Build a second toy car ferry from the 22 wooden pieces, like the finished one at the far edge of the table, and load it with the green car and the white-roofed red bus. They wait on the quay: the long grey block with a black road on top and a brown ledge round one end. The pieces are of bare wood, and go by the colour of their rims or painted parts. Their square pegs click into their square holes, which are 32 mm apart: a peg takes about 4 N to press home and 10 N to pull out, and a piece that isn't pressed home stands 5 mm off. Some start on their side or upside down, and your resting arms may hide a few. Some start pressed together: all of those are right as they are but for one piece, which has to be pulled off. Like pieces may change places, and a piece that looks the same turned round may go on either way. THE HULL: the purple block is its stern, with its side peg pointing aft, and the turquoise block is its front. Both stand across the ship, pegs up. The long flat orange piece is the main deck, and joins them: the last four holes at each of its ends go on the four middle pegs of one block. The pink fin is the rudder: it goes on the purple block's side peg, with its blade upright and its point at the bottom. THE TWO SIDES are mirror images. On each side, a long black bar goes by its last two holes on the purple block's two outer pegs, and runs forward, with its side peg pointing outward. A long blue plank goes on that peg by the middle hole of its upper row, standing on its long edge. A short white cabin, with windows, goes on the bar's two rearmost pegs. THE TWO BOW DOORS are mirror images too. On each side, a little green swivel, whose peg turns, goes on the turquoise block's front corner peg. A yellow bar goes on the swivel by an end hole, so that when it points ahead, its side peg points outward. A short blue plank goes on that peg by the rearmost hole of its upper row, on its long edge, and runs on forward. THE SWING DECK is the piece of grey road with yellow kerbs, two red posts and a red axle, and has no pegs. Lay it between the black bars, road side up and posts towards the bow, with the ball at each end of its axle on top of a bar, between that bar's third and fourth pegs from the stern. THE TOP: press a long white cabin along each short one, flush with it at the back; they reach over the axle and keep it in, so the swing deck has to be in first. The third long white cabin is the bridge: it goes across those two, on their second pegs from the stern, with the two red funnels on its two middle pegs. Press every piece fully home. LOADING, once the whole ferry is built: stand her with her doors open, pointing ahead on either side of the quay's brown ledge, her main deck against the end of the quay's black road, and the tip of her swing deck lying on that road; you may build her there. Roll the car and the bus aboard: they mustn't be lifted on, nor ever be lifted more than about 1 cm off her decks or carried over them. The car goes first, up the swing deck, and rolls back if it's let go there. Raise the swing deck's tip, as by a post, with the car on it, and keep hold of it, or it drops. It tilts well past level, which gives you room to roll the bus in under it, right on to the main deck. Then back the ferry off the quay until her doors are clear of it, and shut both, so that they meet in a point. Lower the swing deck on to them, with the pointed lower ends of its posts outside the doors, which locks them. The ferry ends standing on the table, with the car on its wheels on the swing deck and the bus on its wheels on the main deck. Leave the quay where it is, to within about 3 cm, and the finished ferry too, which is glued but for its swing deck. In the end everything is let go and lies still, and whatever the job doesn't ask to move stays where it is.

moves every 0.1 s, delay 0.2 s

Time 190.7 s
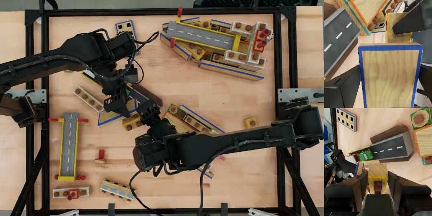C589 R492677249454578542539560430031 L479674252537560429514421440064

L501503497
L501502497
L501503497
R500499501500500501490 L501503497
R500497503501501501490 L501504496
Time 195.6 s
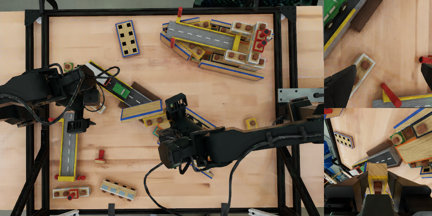C589 R510676251458583536512545412031 L449691251534592479503477403077

R505511504478530506490 L517500495522490473500
R505512504478531505490 L520492490516490469500
R504516503480529504490 L524481485507489466500
R503519503482526504490 L525476481501489465500
R502523502489515502490 L533479480497490470500
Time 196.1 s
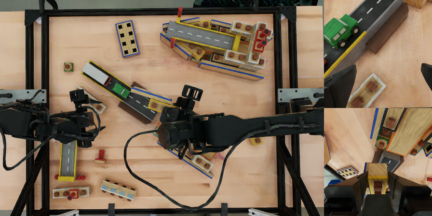C589 R513681253466591524459509409031 L457692248571568519516511402077

R501527501496506500490 L540485481495492477500
R500517500 L548497487496495485500
R500506500 L551508491499496490500
L542513496500497493500
L532513498500498495500
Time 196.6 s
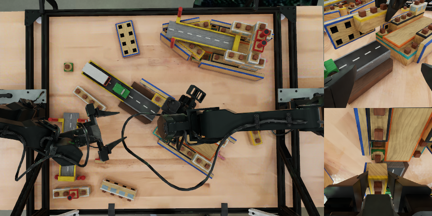C589 R514690253468592520447500415031 L478688240588539527530498405077

L516508500
L506502499
hold
hold
hold
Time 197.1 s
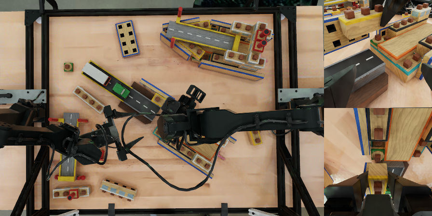C589 R514690253468592520447500415031 L486691240589536529532496405077

hold
R499502500
R499505501500501501490
R500506500
R501508500
R500508500
R500507501
R500508500
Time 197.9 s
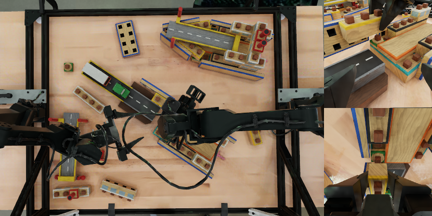C589 R513693253467592521446500416031 L486691240589536529532497405077

R500508500
R500508500
R500508500
R501505501
R502505500
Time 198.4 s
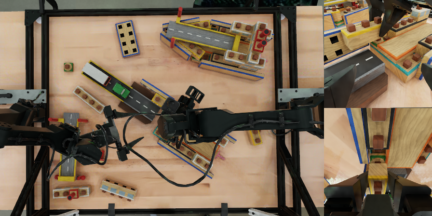C589 R513696253467592521446500416031 L486691240589536529532497405077

R502505499500500499490
R502505500
R501504500
R502506500
R502507500499500499490
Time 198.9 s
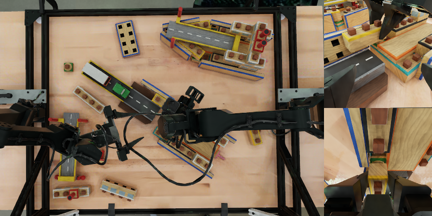C589 R513698253467592521446500416031 L486691240589536529532497405077

R502506500
R503507499
R504507499499499497490
R504508499499499497490
R504507499
R505509499500500497490
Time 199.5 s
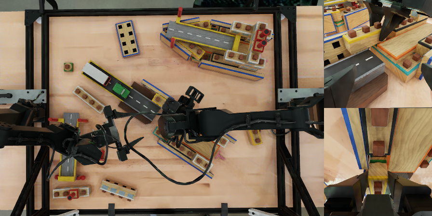C589 R513699254467592520446499416031 L486691240589536529532497405077

R506511499500500496490
R500500500500500500490
hold
R502503499
R502504499
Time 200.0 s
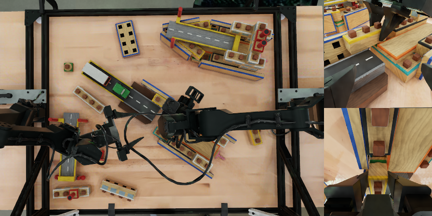C589 R513699254467592521446500416031 L486691240589536529532497405077

R502503501 L503491509500498503464
R501501501501500499490 L506482519501496506464
R501501501501500499523 L503474536500492510476
R501502500500500499523 L498472546500490513495
R506491498500500500521 L489484555498488516500
R509478494500500500505 L484494559496487517500
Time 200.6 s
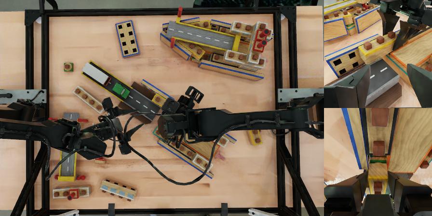C589 R514699253468592521446501416050 L486683253580547537541502409042

R516467495499498502500 L476506558494486518500
R520460496499496505500 L472508555493485517500
R525459500499494509500 L464510551491484517500
R529460502500491512500 L460507548489484517500
R534464502501490513500 L453506541486483516500
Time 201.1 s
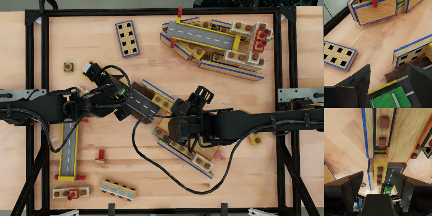C589 R521683252460590518451496413054 L473684280552572547561508421042

R536465502502489514500 L449504537485482515500
R540469502503489516500 L444501528483481513500
R542473501503489517500 L441499522482481512500
R545480500506488519500 L438499511480479511500
R548483498507487520500 L438499505478478509500
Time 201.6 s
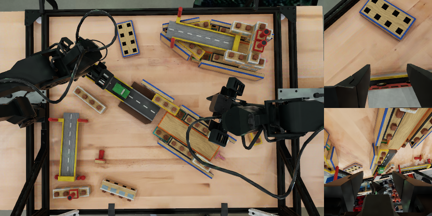C589 R539665253435576510470487405054 L447685296517592535582506443042

R546492498510487523500 L444512496478478507500
R544498497512487524500 L449524491479478505500
R532504496512489521500 L464528489485484503500
R522506496510492517500 L477524491490489501500
R510505498505496510500 L491513495496495500500
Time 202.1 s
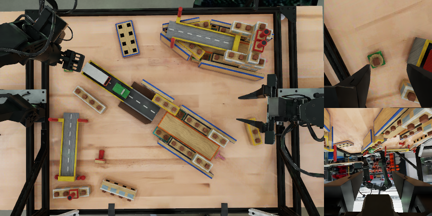C589 R561660253409542502496497400054 L420692294500600503597501474042

R503503499502499503500 L497504498
hold
hold
hold
hold
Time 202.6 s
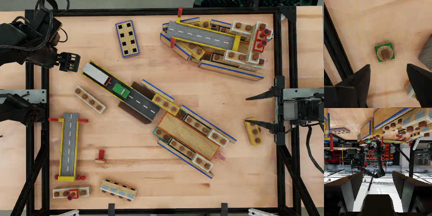C589 R563661252406534501499501400054 L418695292500600500598500478042

hold
hold
L500505500499488500500
L500510501499476500500
L500521501499480500500
L500528501500491500500
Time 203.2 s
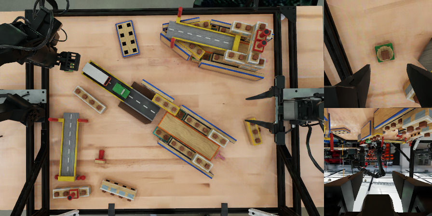C589 R563661252406534501500501400054 L418697293500600500600500494042

L500527500
L500522499
L499512500
L500505499
L500500500500500500460
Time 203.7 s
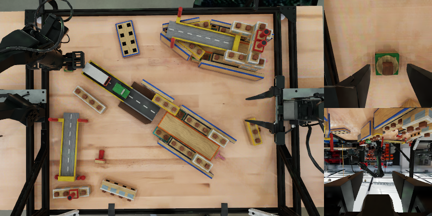C589 R563661252406534501500501400054 L418707293500600500600500502042

L500500500500500500460
L500500500500500500472
L499501500499499501488
L500500500500500500488
L500500500500500500488
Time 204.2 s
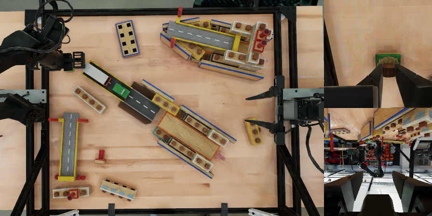C589 R563661252406534501500501400054 L418708293500600499600500502013

hold
hold
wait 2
L500487500
L500473500
L501457501
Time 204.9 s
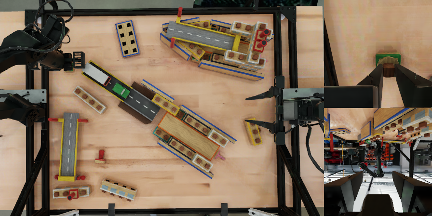C589 R563661252406534501500501400054 L418706293500600500600500502013

L501449501
L514448502500503500490
L526451503500505500490
L543465502500508500490
L553476499500509500490
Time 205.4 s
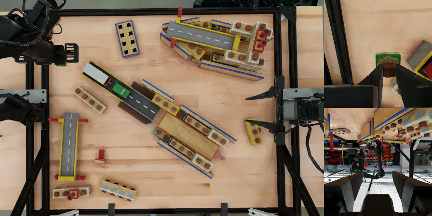C589 R563661252406534501500501400054 L424683294500600500600500498013

L558487494500510500490
L558491490500510499490
L557496483499509500490
L556497479500509500490
L554499473500509500490
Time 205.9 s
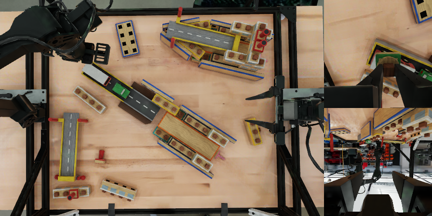C589 R563661252406534501500501400054 L451676292500600500598500481013

L552500470500509499490
L548503465499508500490
L546504461499508500490
L541506457500508500490
L539507454500508500490
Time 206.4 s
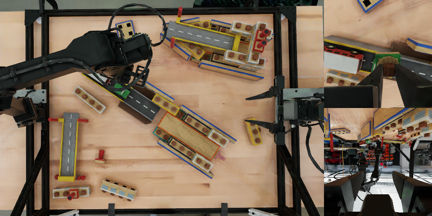C589 R563661252406534501500501400054 L477677276499600500594500467013

L534510452500508500490
L531509450500508500490
L526511448499508500490
L523512445499508500490
L518513448499507500490
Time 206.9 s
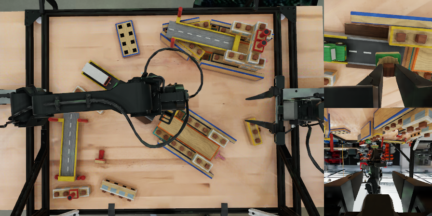C589 R563661252406534501500501400054 L495681252500600500588500453013

L514513452500506500490
L508517469500503500490
L503520484
L501514497
L500504499
